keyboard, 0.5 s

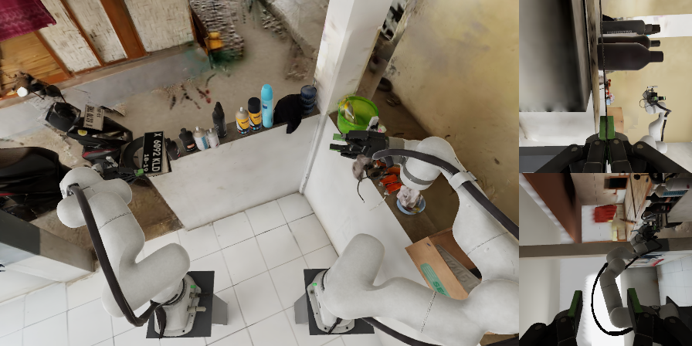R 251 790 568, -98 0 19, 0 100 0, 56. L -586 1166 666, 95 1 30, 1 -100 1, 4. Camera 1186, -1 87 49, 100 1 0

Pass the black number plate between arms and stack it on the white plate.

R> x1 L> x3
